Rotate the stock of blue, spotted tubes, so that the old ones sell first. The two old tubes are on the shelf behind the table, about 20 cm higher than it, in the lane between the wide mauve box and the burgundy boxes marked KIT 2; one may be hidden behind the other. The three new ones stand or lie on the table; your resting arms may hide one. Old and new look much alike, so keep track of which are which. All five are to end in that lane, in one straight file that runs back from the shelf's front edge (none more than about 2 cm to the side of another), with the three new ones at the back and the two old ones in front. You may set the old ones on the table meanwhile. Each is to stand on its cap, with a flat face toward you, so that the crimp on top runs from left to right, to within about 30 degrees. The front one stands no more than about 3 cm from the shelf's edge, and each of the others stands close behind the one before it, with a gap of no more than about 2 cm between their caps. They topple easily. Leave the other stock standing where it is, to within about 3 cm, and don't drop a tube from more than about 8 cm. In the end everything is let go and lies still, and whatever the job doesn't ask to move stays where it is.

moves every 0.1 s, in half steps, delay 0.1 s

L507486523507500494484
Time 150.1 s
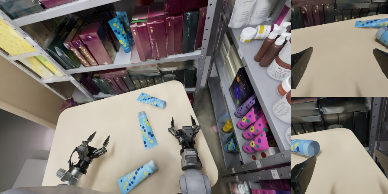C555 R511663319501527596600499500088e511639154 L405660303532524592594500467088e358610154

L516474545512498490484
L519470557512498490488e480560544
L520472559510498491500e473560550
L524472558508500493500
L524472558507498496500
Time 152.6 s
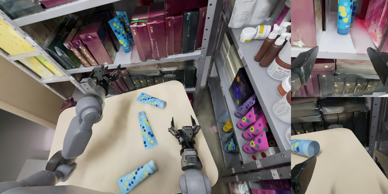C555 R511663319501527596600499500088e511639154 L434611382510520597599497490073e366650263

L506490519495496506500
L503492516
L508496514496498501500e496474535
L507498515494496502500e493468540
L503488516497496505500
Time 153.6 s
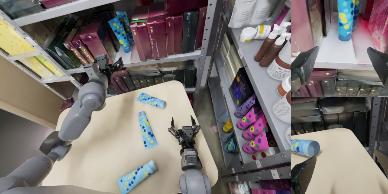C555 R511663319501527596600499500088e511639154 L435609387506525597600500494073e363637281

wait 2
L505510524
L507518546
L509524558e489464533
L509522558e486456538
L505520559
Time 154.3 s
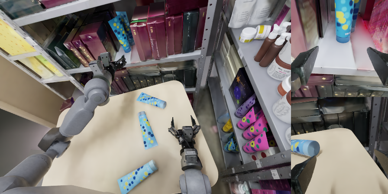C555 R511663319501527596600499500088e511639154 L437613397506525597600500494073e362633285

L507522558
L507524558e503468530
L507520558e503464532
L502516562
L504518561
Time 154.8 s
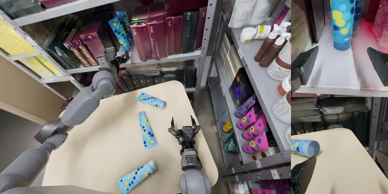C555 R511663319501527596600499500088e511639154 L439618411506525597600500494073e363626292

L506520561
L505518559
L500510535e510476520
L500506534e508476519
L501504537
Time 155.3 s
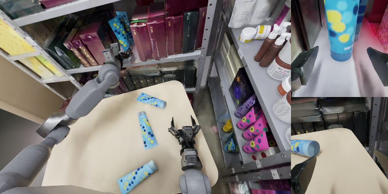C555 R511663319501527596600499500088e511639154 L441621423506525597600500494073e367622296

L501506539
L501504523
L499500519
L501500518
L501500518
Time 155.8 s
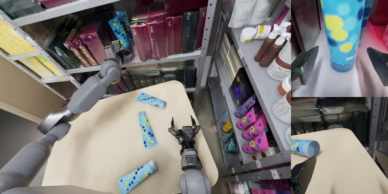C555 R511663319501527596600499500088e511639154 L441622429506525597600500494073e370619299

L501500516
L501500516e506482513
L503500516e506482513
L501498516
L500500513
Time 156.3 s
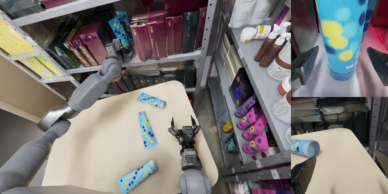C555 R511663319501527596600499500088e511639154 L441622433505525597600500494073e371617301

L504498505500498500460
L502498501500498500460
L502498499500500500460
L500498500500500500460
L500498500500500500460
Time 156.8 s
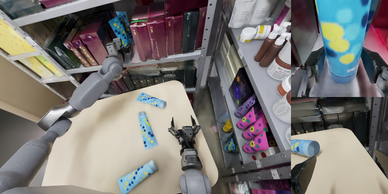C555 R511663319501527596600499500088e511639154 L441622434505526597600500495050e372617301

L500498500500500500460
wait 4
L498484488
L499472475
L501474456
L503486441
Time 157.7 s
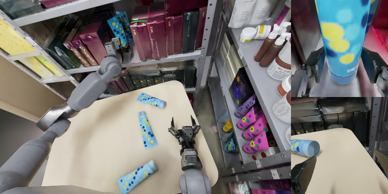C555 R511663319501527596600499500088e511639154 L440619430504526597600501496050e370617300

L503496432
L505494432
L505492432
L505494432
L505494432
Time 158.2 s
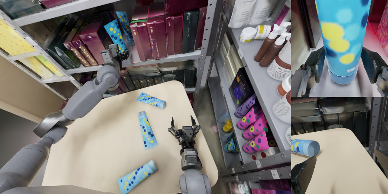C555 R511663319501527596600499500088e511639154 L440619413504526596600501496050e363622295

L503494432e472506483
L503494432e470504484
L503492432
L502506437503508497490
L495518441505512496490
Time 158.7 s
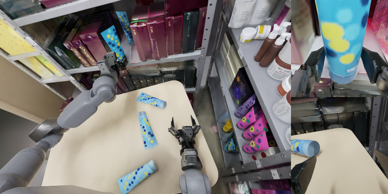C555 R511663319501527596600499500088e511639154 L439618397506525597600500494050e355624289

L479536452504512499490
L481542458503512497490
L475548466501510498490
L474552468502510499490
L472552471502510499490
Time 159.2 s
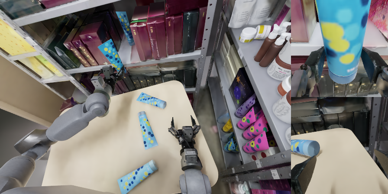C555 R511663319501527596600499500088e511639154 L433628388515522596599499484050e341624278

L470554471500510500490
L470552471500510500490
L469550472500510500490
L470550471500508500490e462494449
L469550472500508500490e464494450
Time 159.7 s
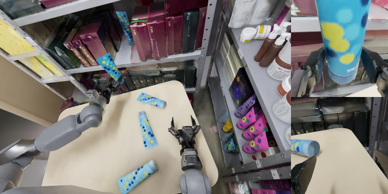C555 R511663319501527596600499500088e511639154 L425641381523521595597500476050e329621266

L470550469499510498490
L462546472500508500490
L464546471500510500490
L466548469498510501490
L462548465499510502490
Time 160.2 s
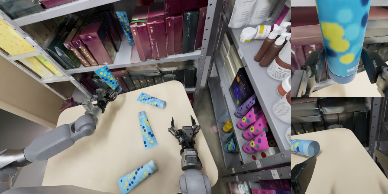C555 R511663319501527596600499500088e511639154 L417653374532522592595499467050e320616256

L468544464499512502490
L479530477499506502490
L482524480499506502490
L485520477498510501490
L476526476499510502490
